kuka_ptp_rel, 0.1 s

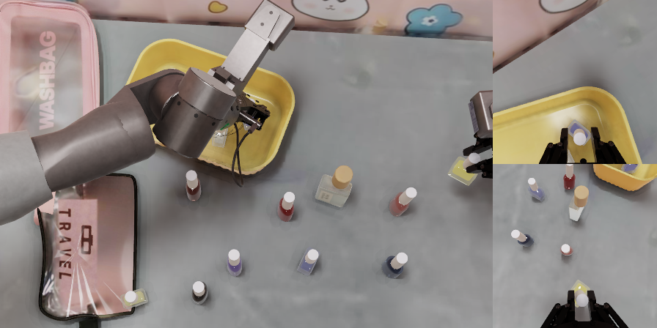R joints 108 54 -127 -80 44 -3 67, 439 -240 142, -9 46 -88, 98 18 0, 16. L joints -74 32 92 -90 -111 43 40, 519 64 63, 41 -23 -88, -50 -87 0, 29. Camera 147 30 966, 30 3 -95, 10 -99 0

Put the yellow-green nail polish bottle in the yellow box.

R: PTP_REL {A1 0.35, A2 -0.59, A3 0.20, A4 -0.67, A5 0.75, A6 1.93, A7 -0.76}
R: GRIP(0.0)
L: PTP_REL {A1 -0.81, A2 0.33, A3 -0.50, A4 -0.78, A5 -1.46, A6 0.74, A7 1.08}
L: GRIP(30.0)
